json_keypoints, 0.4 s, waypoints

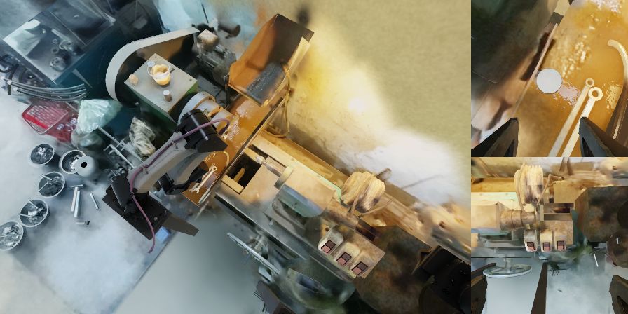R 276 -357 312, 47 0 -88, -1 -100 0, 90. L 229 306 -158, 53 30 -80, 47 -88 -2, 43. Camera 72 -23 819, 28 21 -94, 60 -80 0
{"right": {"points": [219.6, -356.8, 418.5, 276.0, -302.5, 312.4, 275.0, -412.1, 312.4]}, "left": {"points": [165.8, 270.1, -62.7, 243.8, 278.1, -159.0, 214.0, 334.1, -157.6]}}

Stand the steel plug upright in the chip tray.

{"left": {"points": [151.1, 320.1, 84.6, 211.7, 303.1, -22.3, 200.7, 365.1, -19.9]}}
